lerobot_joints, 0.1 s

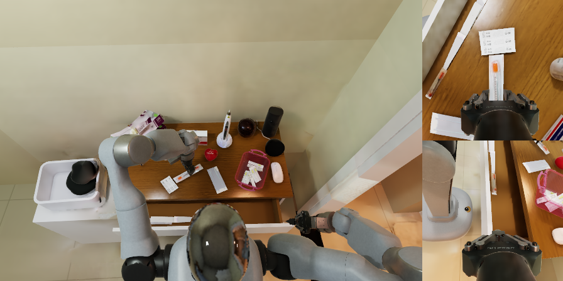R joints -44 -47 -42 132 26 27 -24, 178 -344 62, 26 46 -85, 96 -8 25, 0. L joints 118 82 -53 -98 60 -39 -16, 452 99 30, -1 0 -100, 86 51 0, 33. Camera -100 25 1240, 52 -3 -85, -5 -100 1
{"right_j1.pos": -43.7, "right_j2.pos": -46.5, "right_j3.pos": -42.1, "right_j4.pos": 132.3, "right_j5.pos": 25.9, "right_j6.pos": 26.8, "right_j7.pos": -23.7, "right_grip.pos": 0, "left_j1.pos": 117.7, "left_j2.pos": 82.0, "left_j3.pos": -53.1, "left_j4.pos": -98.0, "left_j5.pos": 60.4, "left_j6.pos": -39.0, "left_j7.pos": -15.9, "left_grip.pos": 32}

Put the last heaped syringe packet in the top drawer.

{"right_j1.pos": -43.7, "right_j2.pos": -46.5, "right_j3.pos": -42.1, "right_j4.pos": 132.3, "right_j5.pos": 25.9, "right_j6.pos": 26.8, "right_j7.pos": -23.7, "right_grip.pos": 0, "left_j1.pos": 112.0, "left_j2.pos": 81.4, "left_j3.pos": -54.1, "left_j4.pos": -97.9, "left_j5.pos": 61.7, "left_j6.pos": -42.8, "left_j7.pos": -20.9, "left_grip.pos": 26}
